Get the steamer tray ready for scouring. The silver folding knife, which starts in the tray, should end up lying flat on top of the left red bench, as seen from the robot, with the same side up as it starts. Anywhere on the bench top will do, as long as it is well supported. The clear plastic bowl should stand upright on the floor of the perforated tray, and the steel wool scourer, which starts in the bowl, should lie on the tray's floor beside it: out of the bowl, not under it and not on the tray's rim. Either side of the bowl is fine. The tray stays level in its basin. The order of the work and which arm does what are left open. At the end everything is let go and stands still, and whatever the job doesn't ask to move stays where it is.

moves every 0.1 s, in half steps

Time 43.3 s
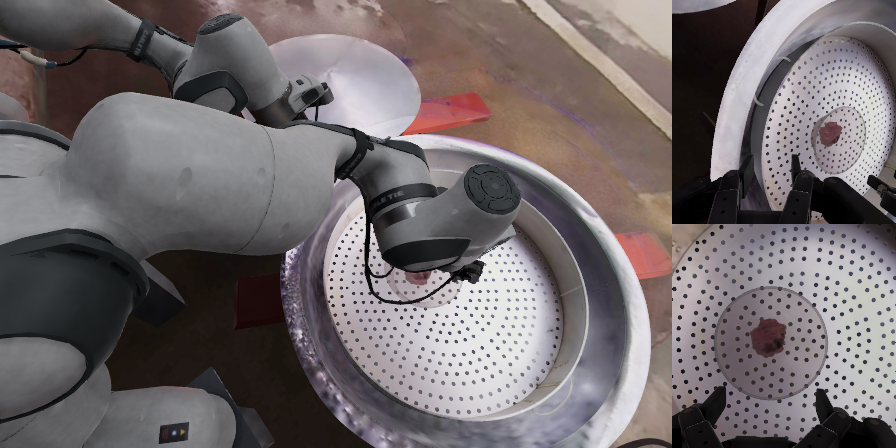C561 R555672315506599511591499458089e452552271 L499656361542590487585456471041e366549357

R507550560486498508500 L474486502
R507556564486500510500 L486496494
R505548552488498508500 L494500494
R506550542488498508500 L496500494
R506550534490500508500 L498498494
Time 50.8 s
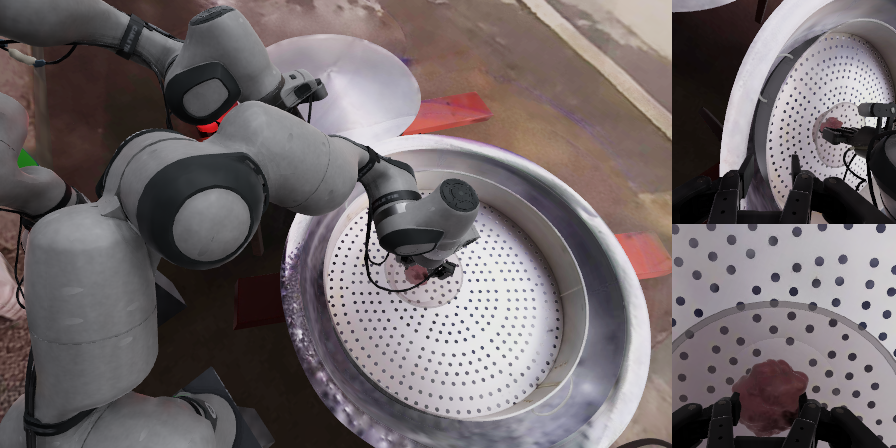C561 R557710327501600501591500459053e464576298 L497654361542589484584455470041e363548357

R496500500500500502460
R496500500500500502460
hold
hold
hold
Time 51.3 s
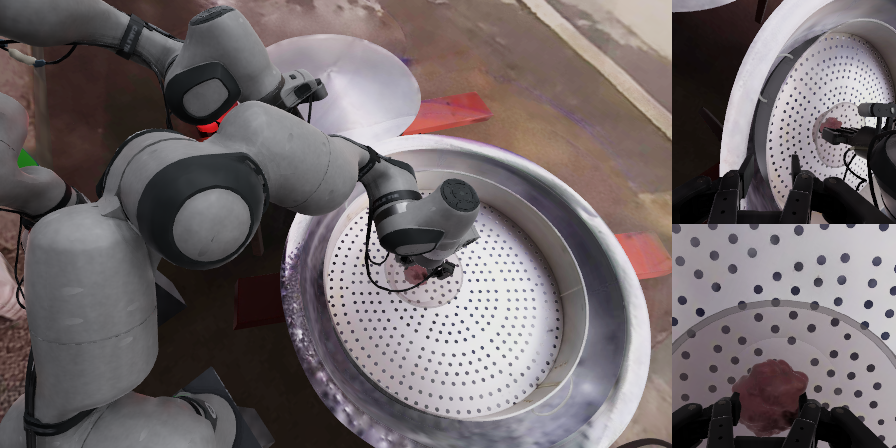C561 R556710327500600501591501459053e463575298 L497654361542589484584455470041e363548357

hold
R500476500
R500452500
R502408498
R500370494
R508350476
R516346456
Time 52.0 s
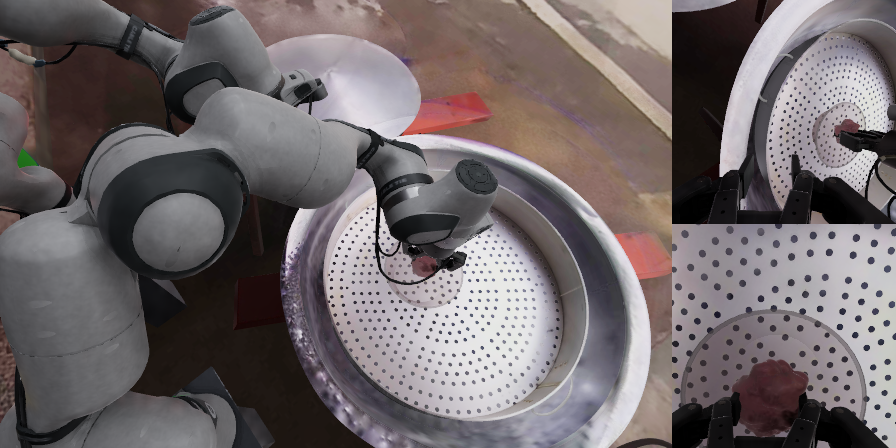C561 R559694326500600501592501461053e461570293 L497654361542589484584455470041e363548357

R527384434e497434424
R535424418498506500490e511454436
R539456412496506500490
R527480432496504500490
R529492432
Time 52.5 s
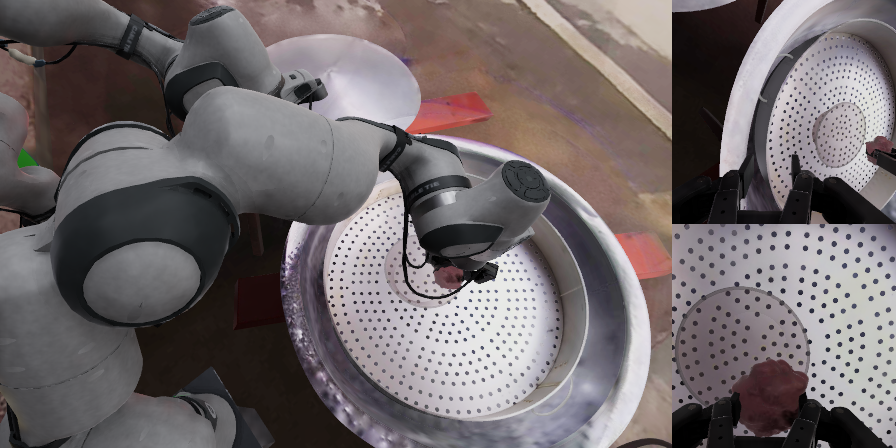C561 R567681314500600503591501458053e463563284 L497654361542589484584455470041e363548357

R533496432
R541496422
R535496434
R541504434
R545510434
